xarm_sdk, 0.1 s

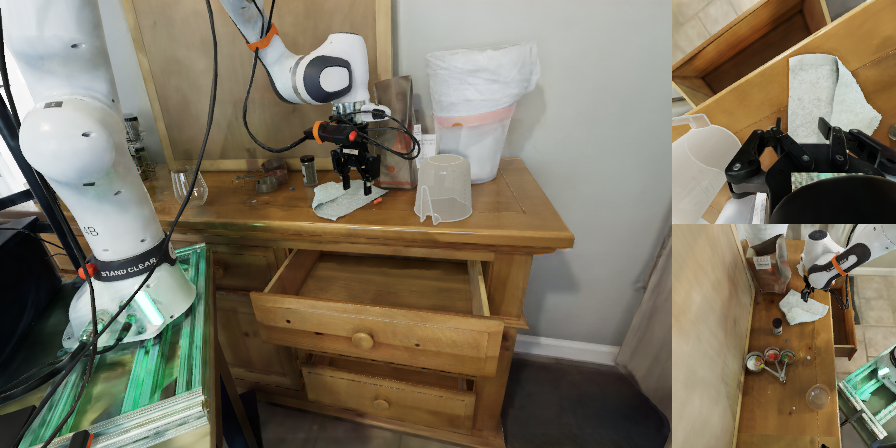R 484 130 42, -1 0 -100, -44 90 1, 66. Camera 207 -601 352, 25 85 -46, 94 -33 -10
arm.set_servo_cartesian([483.6, 129.9, 41.9, 179.7, -0.2, -153.7])
arm.set_gripper_position(646)

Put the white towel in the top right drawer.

arm.set_servo_cartesian([478.3, 123.3, 15.7, 179.9, -0.5, -154.1])
arm.set_gripper_position(491)
